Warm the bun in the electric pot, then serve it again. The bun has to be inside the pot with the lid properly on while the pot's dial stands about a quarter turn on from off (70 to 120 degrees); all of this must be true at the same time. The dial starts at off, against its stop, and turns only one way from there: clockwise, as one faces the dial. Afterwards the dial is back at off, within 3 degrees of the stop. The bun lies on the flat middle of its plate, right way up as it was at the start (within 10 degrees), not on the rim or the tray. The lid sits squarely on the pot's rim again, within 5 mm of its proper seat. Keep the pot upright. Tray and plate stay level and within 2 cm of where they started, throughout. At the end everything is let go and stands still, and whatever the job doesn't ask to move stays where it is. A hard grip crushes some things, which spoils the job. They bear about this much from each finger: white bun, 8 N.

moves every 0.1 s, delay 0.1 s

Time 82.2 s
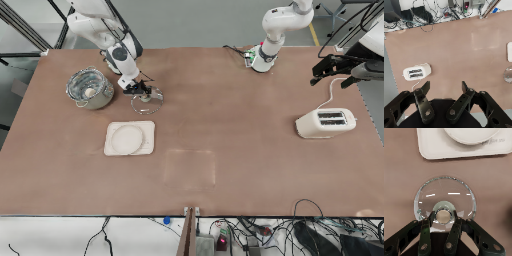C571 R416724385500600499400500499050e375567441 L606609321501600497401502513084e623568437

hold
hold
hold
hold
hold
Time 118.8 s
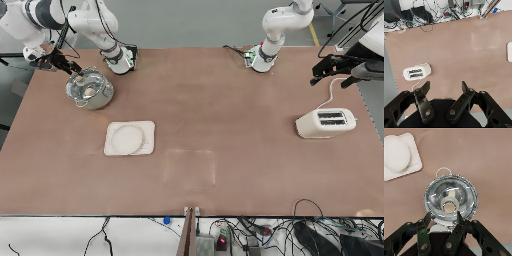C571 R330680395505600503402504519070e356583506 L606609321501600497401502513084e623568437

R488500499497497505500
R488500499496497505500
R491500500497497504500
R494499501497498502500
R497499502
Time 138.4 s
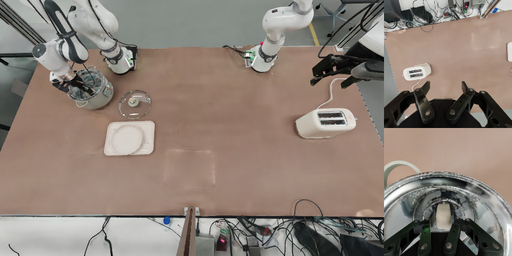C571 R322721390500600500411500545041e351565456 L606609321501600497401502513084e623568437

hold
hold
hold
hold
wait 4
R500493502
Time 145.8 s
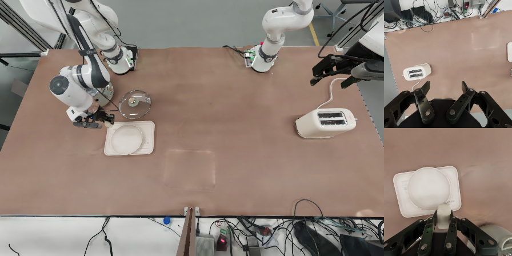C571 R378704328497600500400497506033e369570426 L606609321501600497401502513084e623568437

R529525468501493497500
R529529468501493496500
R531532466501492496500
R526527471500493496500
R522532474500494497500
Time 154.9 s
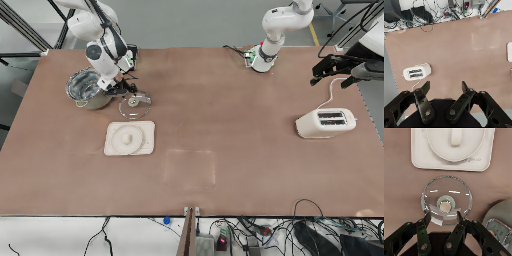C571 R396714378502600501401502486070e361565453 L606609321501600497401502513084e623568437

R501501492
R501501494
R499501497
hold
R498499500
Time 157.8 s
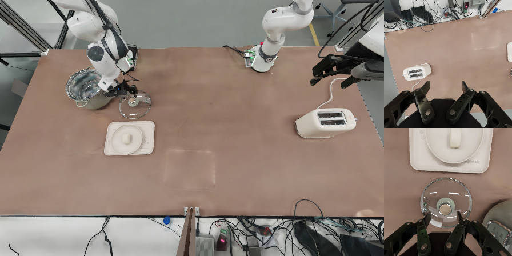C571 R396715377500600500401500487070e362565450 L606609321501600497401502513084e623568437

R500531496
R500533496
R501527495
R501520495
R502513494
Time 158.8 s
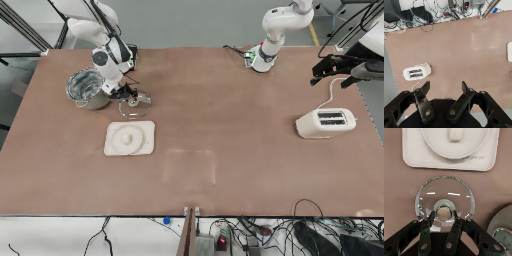C571 R395723377500600499401500487050e367566442 L606609321501600497401502513084e623568437

R502505498
R502503499
hold
R501498501
R501497502
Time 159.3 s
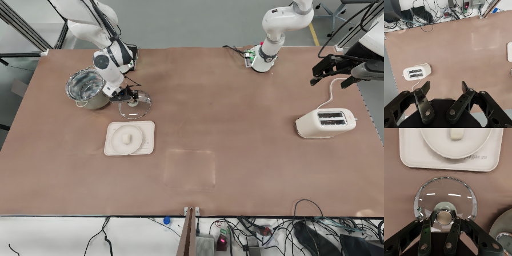C571 R396725376499600500401499486048e369567439 L606609321501600497401502513084e623568437

R500497502
R500497502
R500497502500501499460
R500497502500501499460
R500497502500500499460
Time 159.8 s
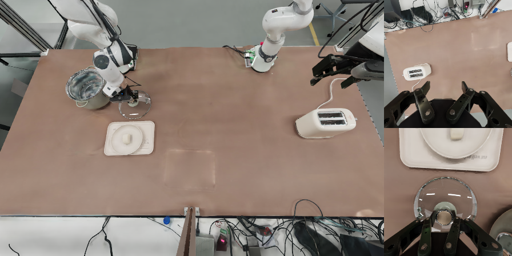C571 R396725376499600500401499487046e369567439 L606609321501600497401502513084e623568437

R500497502500500500460
R500497502500500500460
R500497502
R500498502
R500498502
R500498502
R500489501
R500480500
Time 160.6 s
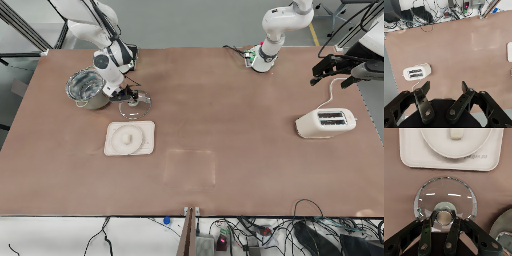C571 R396725376500600501401500487046e368566440 L606609321501600497401502513084e623568437

R500466499
R499454498
R496437498
R492424498
R483417498497500501490
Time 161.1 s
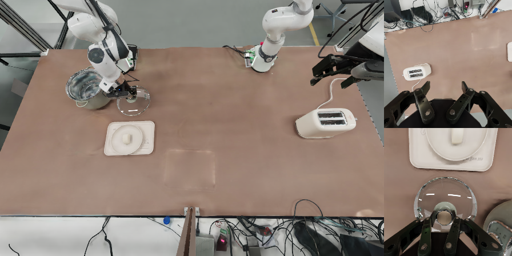C571 R397713378501600503401501486046e361565452 L606609321501600497401502513084e623568437

R475413497496500501490
R459419499495501502490
R447426500496501503490
R440446501496501503490
R439463501496501503490
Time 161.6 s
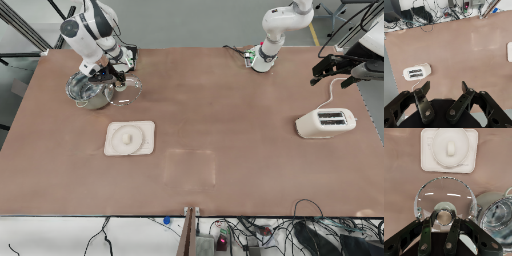C571 R389685382503600503401503486046e346571481 L606609321501600497401502513084e623568437

R440476501497500504490
R451486500497500504490
R451489501498501505490
R448489501497501505490e510513526
R442487502497501505490
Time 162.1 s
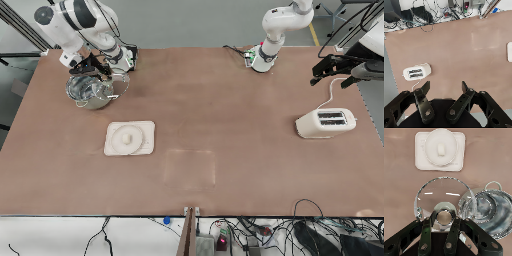C571 R374679386504600502401505486046e342579496 L606609321501600497401502513084e623568437

R448487500497501505490
R446487502497501505490
R445487503497501505490
R440487505497501505490
R447488503497502505490
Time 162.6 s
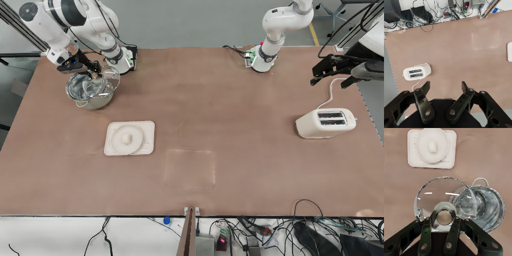C571 R360677389504600502401504485046e344584504 L606609321501600497401502513084e623568437

R446490504498502505490
R443491506498502505490
R438493507498502505490
R445492506498502505490
R444497506498502506490
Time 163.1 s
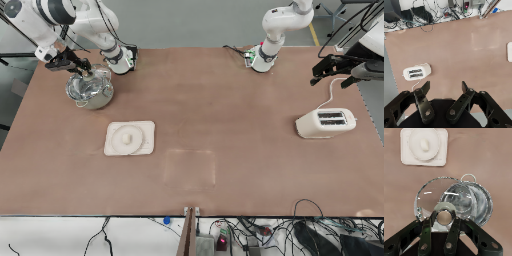C571 R346677392505600501401505485046e347588510 L606609321501600497401502513084e623568437

R445501507499502506490
R446504507499502506490
R451504505499502506490
R459507502499502506490
R466509498499502507490
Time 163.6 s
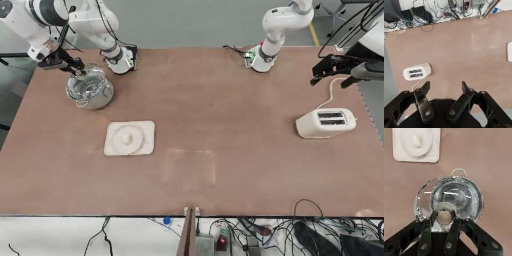C571 R334680396506600501401506485046e349589512 L606609321501600497401502513084e623568437

R470510497499502507490
R472510496499502507490e502490490
R472506496500502507490e502490490
R472505496500503507490
R473504495500503507490
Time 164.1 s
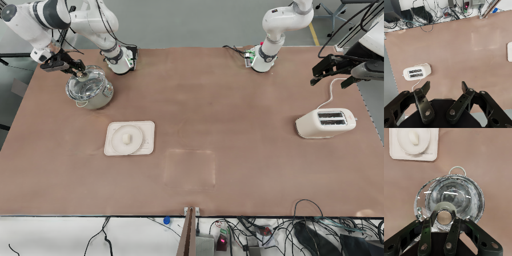C571 R333685397506600500401506484046e349590513 L606609321501600497401502513084e623568437

R474505494500503507490
R474506494501503507490
R474505494501503507490
R473503495501503507490
R473500495501503507490
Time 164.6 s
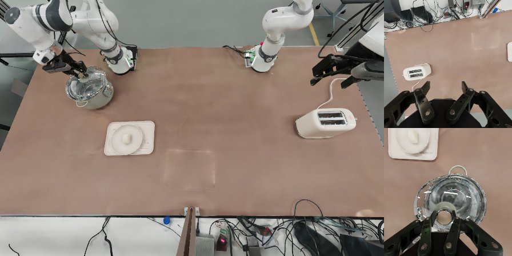C571 R333688397506600499401506484046e349589512 L606609321501600497401502513084e623568437

R473499495501503507490
R473498494500503507490
R473497494500503507490
R476497496501504506490
R481497498502504504490
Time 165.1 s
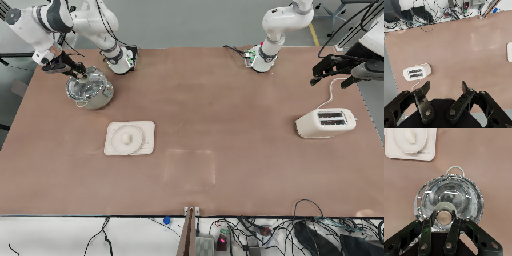C571 R330688396503600499401503484046e349588511 L606609321501600497401502513084e623568437

R488498499502503503490
R495499499e497497496
Re497501500
R503499500
R505499499
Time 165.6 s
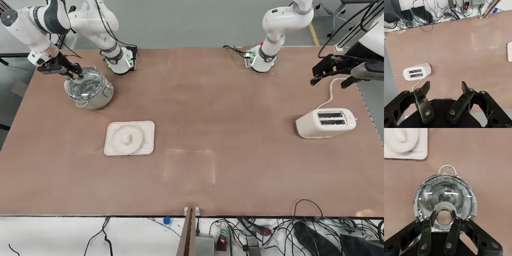C571 R325688396500600501401500487046e350585508 L606609321501600497401502513084e623568437

R505498499
R505499499
R504499499
R503499500
R502499501
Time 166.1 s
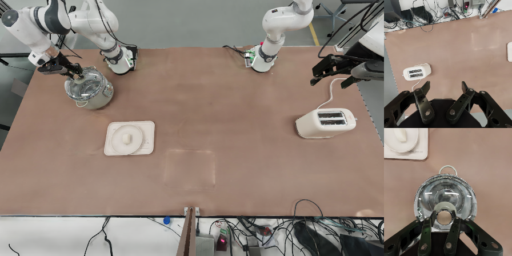C571 R326688395499600501401500487046e349585508 L606609321501600497401502513084e623568437

R502499501
R501499501
R501499502
R501499502
R502500503
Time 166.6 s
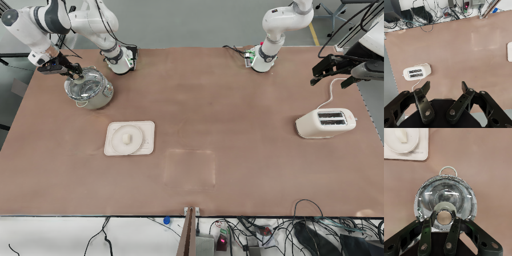C571 R326687395499600500401499487046e349585508 L606609321501600497401502513084e623568437

R501501502
R501501502
hold
hold
hold
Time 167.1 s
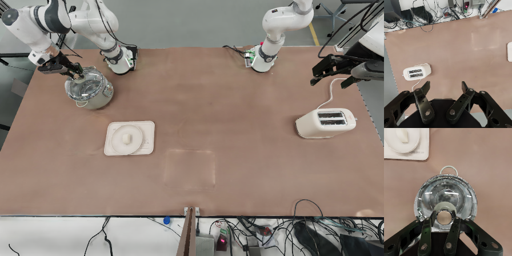C571 R326687396500600500401500487046e349586509 L606609321501600497401502513084e623568437

hold
R500503499
R500506498
R500508498
R500510497
R499509496
R499507495
R499505495
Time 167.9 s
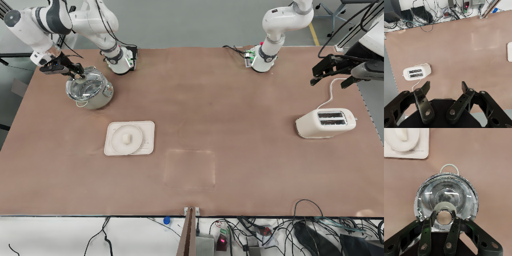C571 R327689397500600501401500487046e349586509 L606609321501600497401502513084e623568437

R498504494
R498503494
R498504496e497495493
R498506498
R499507499
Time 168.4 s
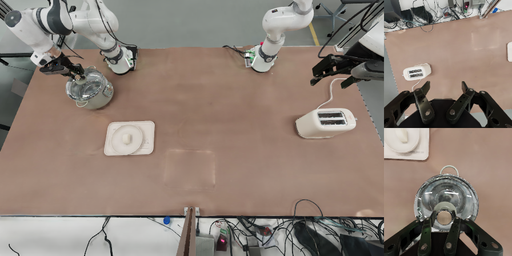C571 R326690396500600499401500487046e348586509 L606609321501600497401502513084e623568437

R499507499
R499506499
R499504500
R500503500
R500502501
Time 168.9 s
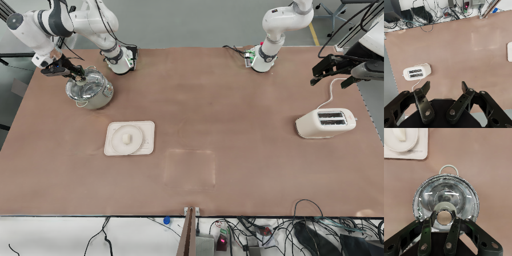C571 R326691395500600500401500487046e348585507 L606609321501600497401502513084e623568437

R500502501
R500502501
R500502501
R500502501
R500502501
R500502501
R500502501
R500502501
R500502501
R500502501500500500539
R500502501500500500539
R500502501500500500539
R501502501500500500530
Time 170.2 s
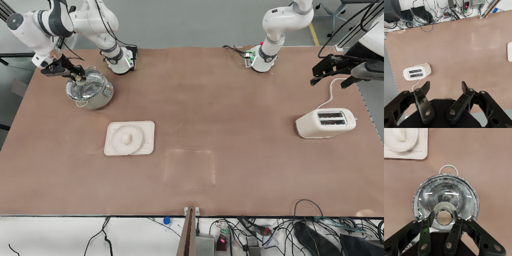C571 R326692395500600500401500487060e347584507 L606609321501600497401502513084e623568437

R501500500500500500518
R501499500500499500506
hold
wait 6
R500488500
R500479500
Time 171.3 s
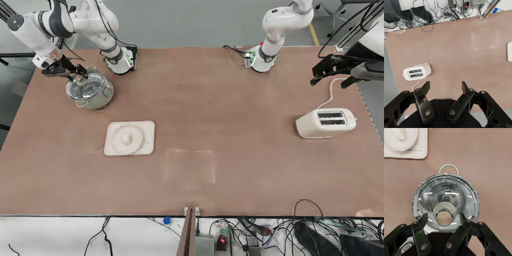C571 R326692395500600500401500487084e347584506 L606609321501600497401502513084e623568437

R500458500
R501441500
R503429496499501497500
R503425492498501496500
R504437492498500495500
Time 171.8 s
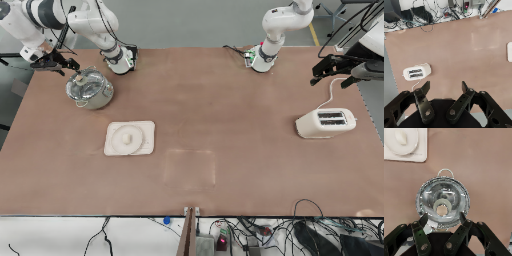C571 R323677394496600501401496487084e348587509 L606609321501600497401502513084e623568437

R504450494499500495500
R506470497500499495500
R508484500501499495500
R509493502501499495500
R509496503501499495500
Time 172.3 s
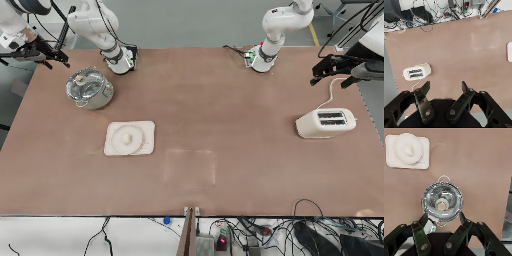C571 R322663391496600499401496488084e346588511 L606609321501600497401502513084e623568437

R509496503501499495500
R509496503501499495500
R506496502501499496500
R503497501
R501498500
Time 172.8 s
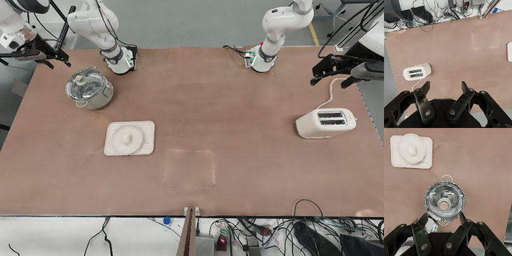C571 R324662392500600500401500487084e346588511 L606609321501600497401502513084e623568437

hold
hold
hold
hold
hold
